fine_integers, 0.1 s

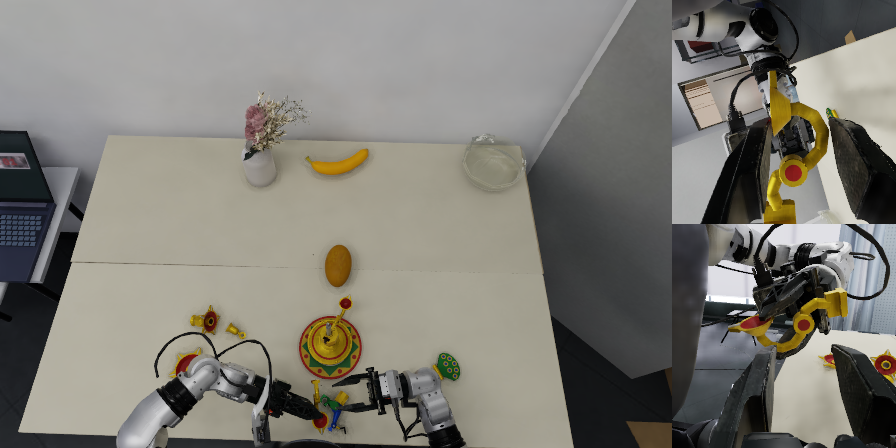R 189 -30 167, -20 96 18, 98 19 6, 32. L 160 15 166, -27 -91 -33, 29 25 -92, 34. Camera 72 -42 1107, 46 3 -89, 3 -100 -2
18920,-3023,16689,-9125,-11939,-11786,3235,16024,1547,16638,-6111,-24502,17885,3365

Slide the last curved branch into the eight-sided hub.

18806,-2347,16779,-9119,-11953,-11821,3128,15922,1540,16688,-6074,-24412,17923,0
